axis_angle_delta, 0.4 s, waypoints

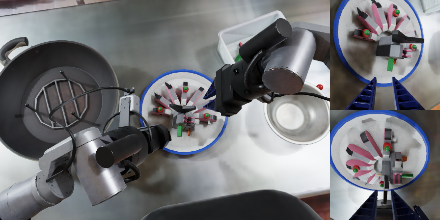R 377 -139 150, 9 31 -95, -98 22 -2, 22. L 324 -9 125, 36 -47 -81, -10 -88 46, 27. Camera 155 11 838, 30 -5 -95, -17 -99 0

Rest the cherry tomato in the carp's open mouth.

right position: 1.1 -13.2 -2.4; rotation: -0.79 -0.02 0.62 11.2; gripper: 2.8
left position: 5.9 9.9 3.9; rotation: 0.41 -0.07 0.91 22.6; gripper: 2.8
